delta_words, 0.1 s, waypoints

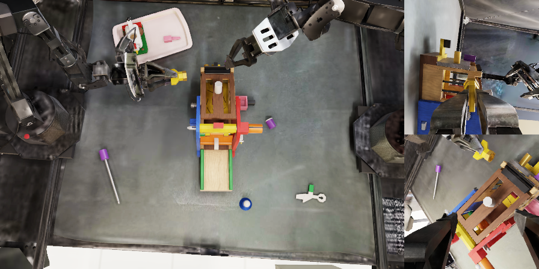R 74 606 322, -64 76 -4, 62 55 56, 62. L -78 751 347, 100 1 7, 0 -99 15, 7. Camera 863, 0 97 25, 100 0 0

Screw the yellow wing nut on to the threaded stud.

R right 0 tipleft 1 open 1 L left 11 down 3 near 27 tipnear 13 cw 4 tipright 1 close 7
